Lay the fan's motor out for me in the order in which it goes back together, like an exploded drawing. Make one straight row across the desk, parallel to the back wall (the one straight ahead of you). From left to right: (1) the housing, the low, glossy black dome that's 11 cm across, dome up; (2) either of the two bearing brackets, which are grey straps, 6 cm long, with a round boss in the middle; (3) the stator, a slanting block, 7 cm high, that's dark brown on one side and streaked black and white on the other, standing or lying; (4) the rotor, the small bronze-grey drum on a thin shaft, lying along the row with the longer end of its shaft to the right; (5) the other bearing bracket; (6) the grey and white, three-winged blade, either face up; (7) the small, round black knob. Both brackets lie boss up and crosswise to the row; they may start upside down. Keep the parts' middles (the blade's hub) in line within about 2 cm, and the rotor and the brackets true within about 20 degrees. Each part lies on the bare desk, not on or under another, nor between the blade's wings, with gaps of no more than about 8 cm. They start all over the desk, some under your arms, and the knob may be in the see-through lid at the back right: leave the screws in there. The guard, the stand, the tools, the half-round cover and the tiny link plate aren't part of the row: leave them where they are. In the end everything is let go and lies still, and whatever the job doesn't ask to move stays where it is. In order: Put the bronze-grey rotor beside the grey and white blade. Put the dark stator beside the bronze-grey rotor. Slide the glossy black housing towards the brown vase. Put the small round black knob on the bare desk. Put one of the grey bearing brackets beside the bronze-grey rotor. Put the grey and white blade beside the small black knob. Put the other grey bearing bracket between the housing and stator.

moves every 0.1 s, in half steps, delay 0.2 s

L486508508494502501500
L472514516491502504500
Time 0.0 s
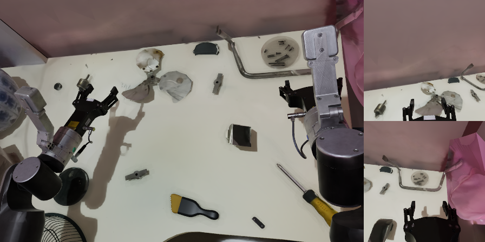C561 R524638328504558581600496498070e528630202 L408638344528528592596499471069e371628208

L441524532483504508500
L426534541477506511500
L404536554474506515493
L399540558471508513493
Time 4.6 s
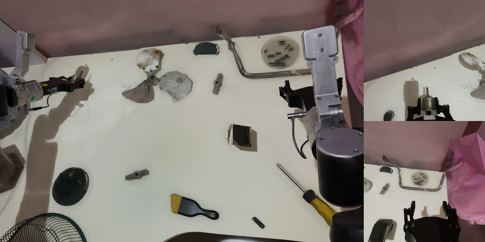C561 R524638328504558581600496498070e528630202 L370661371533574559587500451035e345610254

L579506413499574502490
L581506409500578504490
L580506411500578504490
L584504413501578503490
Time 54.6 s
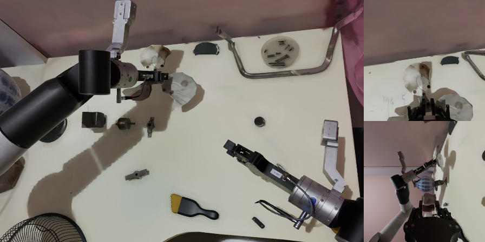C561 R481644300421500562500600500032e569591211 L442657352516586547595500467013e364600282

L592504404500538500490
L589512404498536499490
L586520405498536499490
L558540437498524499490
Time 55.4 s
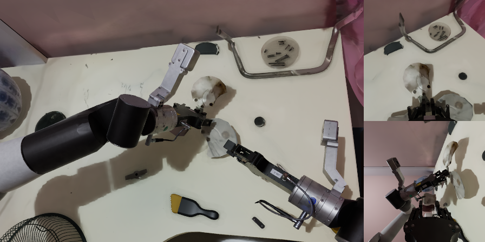C561 R481644300421500562500600500032e569591211 L465667329531586540579500439013e369605281

L501510494497500501509
L504504498500500500506
L501504498
L500504496
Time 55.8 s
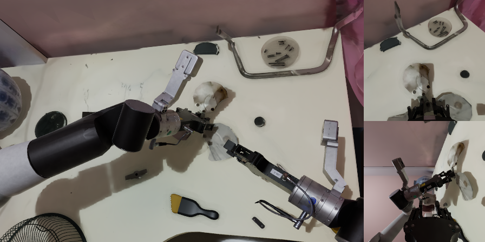C561 R481644300421500562500600500032e569592211 L465669329531586540579500439022e370607279

L500504496
L499504497
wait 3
R489502498507492493500 L498484496
R479506499514484485500 L495466492
R465506504525470475500 L472440504
R453508504532460468500 L447424517
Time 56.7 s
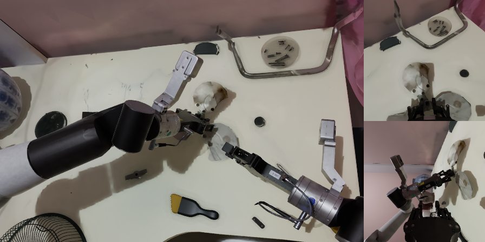C561 R478646298416503554508599507032e568593214 L464665326531587539579500438021e367605279

R444508508537456462500 L415434544
R439510505539452459500 L400450560
R436508508541450460500 L386460568
R438506509541450460500 L388458568
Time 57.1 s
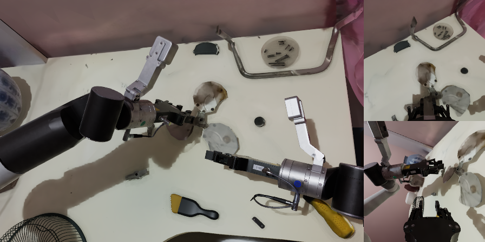C561 R468649297406517529526590534032e566596222 L450656332531587538578499438021e358599278

R435506507541448460500 L394462562
R435506507541448460500 L400464560
R433504506540448461500 L423472545e461446495
R431504505541448460500 L444478534e472452499
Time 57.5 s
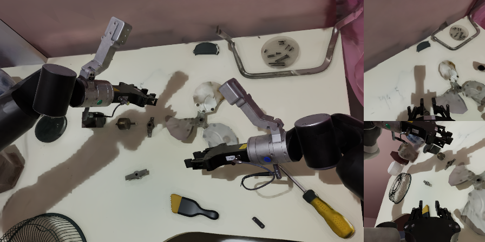C561 R454654297411545499531562572032e559597240 L428648345532587539578499438021e345589276

R432506503541446460500 L471486520
R432504500541446460500 L488492512
R433506501541446460500 L499496502
R433508501539446459500 Le497480505
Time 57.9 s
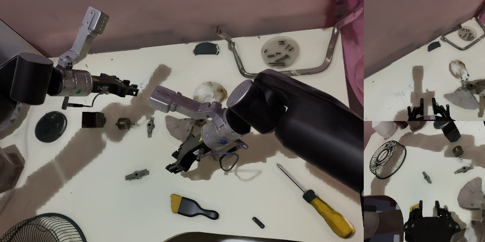C561 R442657298433573486513530595032e547593259 L423646348531587539579500439021e341584275

R438508502538450460500 Le496476507
R442508499536452464500 L497494505
R456506499527464472500
R469504500518474478500
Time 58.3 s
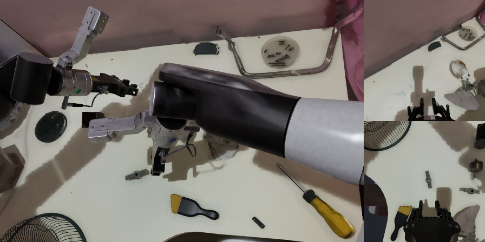C561 R431659298457590489487506599032e532586273 L423646348531586540579500439021e341582276

R487502502510486487500
R497500501503496495500 Le500484504
R504502500 Le498486503
hold
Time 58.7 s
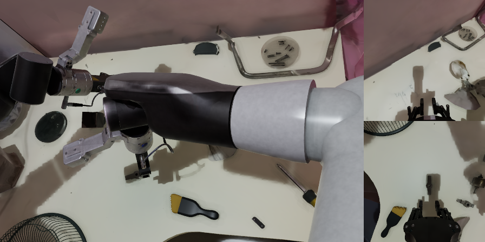C561 R427660298467594492476500597032e522581279 L423646348531587539579500439021e341582276

hold
hold
hold
hold
hold
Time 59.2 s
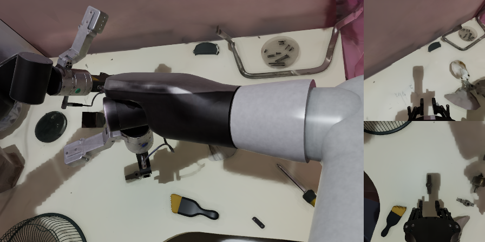C561 R427660298467594492477500597032e522581279 L423646348531587540579500439021e340580276

hold
R491516504500496500500
R482532506500494500500
R476552501
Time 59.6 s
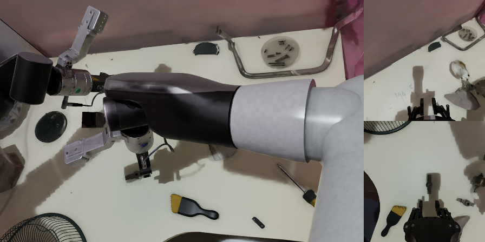C561 R427661299467594492476500597032e521582279 L423646348531586540579500439021e340580276

R475564494
R480554490
R486540492
R492520498500498500468
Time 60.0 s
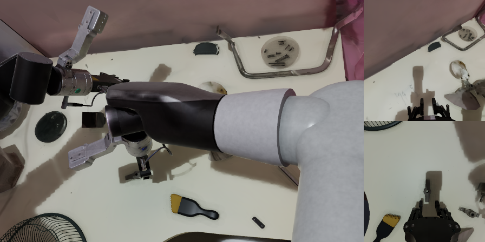C561 R422672299467594491474500597032e516585279 L423646348531586540579500439021e340580276

R497508498500498500468
R500502500502500501480
R500502500502500501490
R500502500500500500490
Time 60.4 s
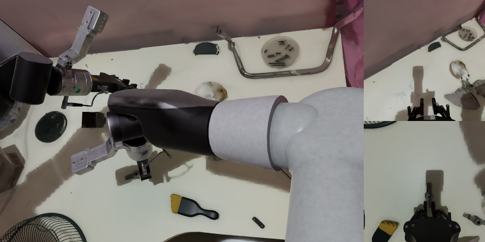C561 R422673298467594491474500596011e514587279 L423646348531586540579500439021e340580276

R501502498500500500490
R501486498
R503472499
R502458504
